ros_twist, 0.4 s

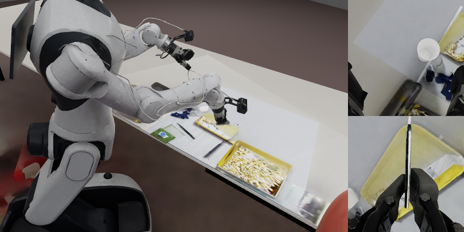R 553 57 48, 39 18 -90, -28 -91 -31, 6. L 457 340 227, 78 -23 -57, -29 -96 -1, 120. Camera 133 -999 858, 14 81 -57, 99 -17 0

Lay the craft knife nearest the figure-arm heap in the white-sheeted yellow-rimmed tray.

right_twist: {linear: {x: -0.004, y: 0.002, z: -0.054}, angular: {x: 0.00, y: 0.00, z: 0.02}}
right_gripper: {position: 0.000}
left_twist: {linear: {x: 0.000, y: 0.000, z: 0.000}, angular: {x: 0.00, y: 0.00, z: 0.00}}
left_gripper: {position: 0.120}
